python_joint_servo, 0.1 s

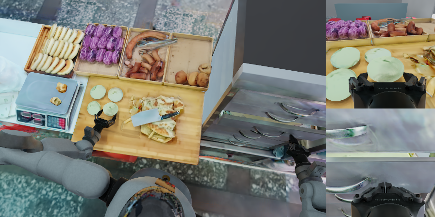R joints -139 9 93 108 80 -22 -6, 533 -451 296, 84 20 -50, 23 -97 0, 3. L joints -19 8 132 -109 -69 -46 -28, 331 481 55, 90 9 -43, 10 -99 0, 86. Camera 95 13 1254, 31 14 -94, 42 -91 0
right.servo_j([-2.432, 0.158, 1.623, 1.880, 1.400, -0.379, -0.107])
right.gripper.move(0.003)
left.servo_j([-0.334, 0.146, 2.308, -1.907, -1.209, -0.798, -0.484])
left.gripper.move(0.086)

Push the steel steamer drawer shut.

right.servo_j([-2.432, 0.120, 1.614, 1.861, 1.418, -0.366, -0.090])
right.gripper.move(0.002)
left.servo_j([-0.545, 0.144, 2.525, -1.869, -1.204, -0.804, -0.480])
left.gripper.move(0.084)
